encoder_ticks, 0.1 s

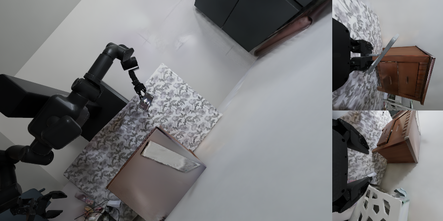R joints 49 -30 -87 -146 -50 63 53, 268 -452 434, 75 29 -59, 36 -93 1, 82. L joints 36 78 -44 -87 49 -71 8, 267 382 192, 89 -40 -22, -41 -91 0, 11. Camera 463 351 1589, -3 5 -100, 81 59 0
2603,1708,1060,390,1481,2762,2653,82,2455,2936,1545,1059,2604,1242,2141,11

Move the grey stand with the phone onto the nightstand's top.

2603,1708,1060,390,1481,2762,2653,82,2454,2971,1545,1040,2611,1230,2113,0
